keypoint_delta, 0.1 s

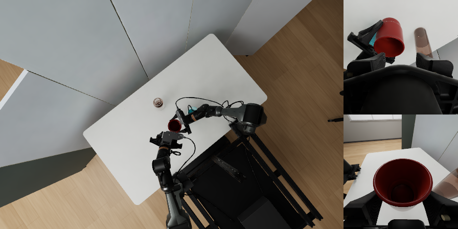R 17 1014 11, -80 46 -39, -43 1 90, 78. L -23 884 -38, 9 85 52, -98 -2 21, 54. Camera 1164, 0 100 8, 100 0 0

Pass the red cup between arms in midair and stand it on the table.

R507498525472501550515500478 L498491471445494506529501505
